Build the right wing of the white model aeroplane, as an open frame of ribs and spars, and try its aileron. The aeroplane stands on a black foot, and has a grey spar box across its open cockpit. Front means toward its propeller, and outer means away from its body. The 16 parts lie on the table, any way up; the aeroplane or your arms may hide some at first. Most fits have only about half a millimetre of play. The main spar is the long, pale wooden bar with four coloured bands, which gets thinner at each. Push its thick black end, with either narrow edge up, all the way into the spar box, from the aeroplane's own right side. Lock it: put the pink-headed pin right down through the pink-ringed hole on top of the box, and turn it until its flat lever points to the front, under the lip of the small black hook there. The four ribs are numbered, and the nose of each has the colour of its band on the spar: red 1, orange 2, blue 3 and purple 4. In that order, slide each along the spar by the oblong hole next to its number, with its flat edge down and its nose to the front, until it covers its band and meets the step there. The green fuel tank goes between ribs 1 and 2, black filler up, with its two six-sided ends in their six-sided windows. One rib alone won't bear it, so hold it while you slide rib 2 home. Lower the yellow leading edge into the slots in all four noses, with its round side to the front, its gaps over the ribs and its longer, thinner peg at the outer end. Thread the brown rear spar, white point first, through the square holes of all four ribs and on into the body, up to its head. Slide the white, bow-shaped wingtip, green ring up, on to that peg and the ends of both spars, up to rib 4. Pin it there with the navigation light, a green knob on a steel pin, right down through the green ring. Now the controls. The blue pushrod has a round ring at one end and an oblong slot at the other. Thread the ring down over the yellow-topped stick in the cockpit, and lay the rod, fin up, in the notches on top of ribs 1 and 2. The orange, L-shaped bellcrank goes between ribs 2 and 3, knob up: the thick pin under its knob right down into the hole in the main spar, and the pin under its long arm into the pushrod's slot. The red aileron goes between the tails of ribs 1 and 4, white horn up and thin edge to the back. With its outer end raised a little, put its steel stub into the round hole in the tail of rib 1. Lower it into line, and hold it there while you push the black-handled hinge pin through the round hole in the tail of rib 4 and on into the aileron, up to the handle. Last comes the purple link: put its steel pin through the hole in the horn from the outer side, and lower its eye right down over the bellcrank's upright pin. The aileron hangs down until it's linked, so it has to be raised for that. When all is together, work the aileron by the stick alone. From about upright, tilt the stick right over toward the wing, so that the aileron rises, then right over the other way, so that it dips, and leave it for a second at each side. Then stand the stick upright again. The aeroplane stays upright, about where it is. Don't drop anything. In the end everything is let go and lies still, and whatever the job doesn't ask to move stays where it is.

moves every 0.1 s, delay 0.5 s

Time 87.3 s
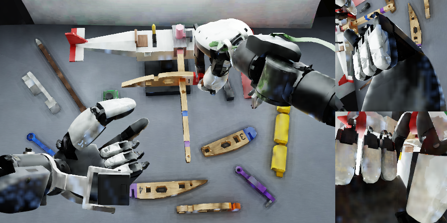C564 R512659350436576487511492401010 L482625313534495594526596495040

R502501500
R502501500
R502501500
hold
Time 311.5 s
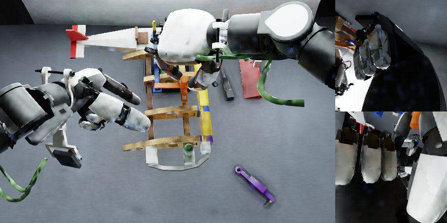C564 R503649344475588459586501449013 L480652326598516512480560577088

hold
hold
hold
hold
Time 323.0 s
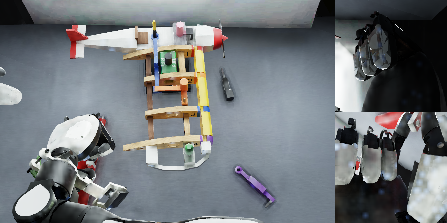C564 R456679312475597502491500400015 L420645338583533545445539574088

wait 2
R501489501 L504500498502506503460
R502478501 L508501496504511505460
R505470505 L510502495506517508460
R508469508 L510503494506521511465
R521471520503502500500 L514504492508526512478
R531473530506503500500 L517504492509529512490
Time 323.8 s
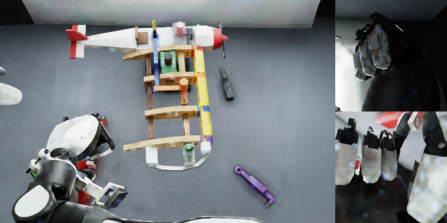C564 R456679312475597503491500400016 L420645338583533545445539574088

R541473540507504500500 L516505491510531513500
R546472546508505500500 L515505491510531513500
R547472547508505500500 L516506489510532512500
R546471546508504500500 L518507488509532511500
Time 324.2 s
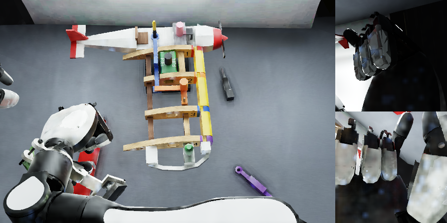C564 R457667313474597503492501400016 L423646336587542526461525589034

R540476539507504500500 L518508487510532511500
R535480533506504500500 L519509486510532510500
R527485524504502500500 L521510484509532508500
R520489519503501500500 L521511484510532509500
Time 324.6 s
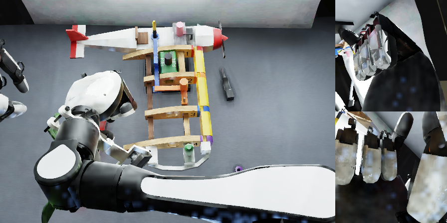C564 R469657327474596513488510401017 L429648332583556496499508600028

R515492514 L522511484511532508500
R512493511502501500500 L524511484511533507500
R507496506 L524513483511533506500
R503499503 L525514483511532506500
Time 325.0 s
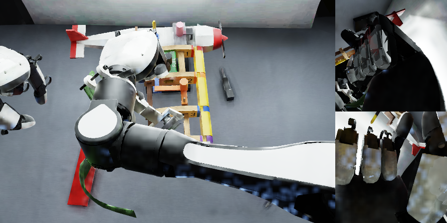C564 R483647341474594524483520403017 L435650327565571472542497591028

L526516483511532506500
L525518485511532507500
L523517488510528505500
L521515490509524504500
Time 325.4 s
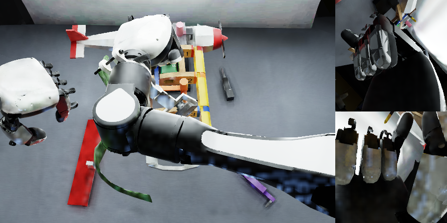C564 R488644346474593527482522404017 L442654321539584462578492562028

L516513493506518504500
L513511495505515503500
L510508498504511502500
L508506498502508501500
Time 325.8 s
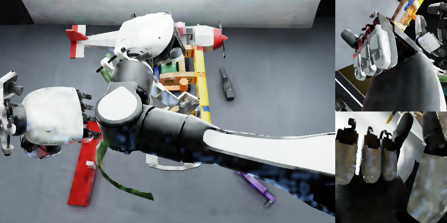C564 R488644346474593527482523404017 L450661315513593465597494522028

L506503499502505500500
L503502500
hold
hold
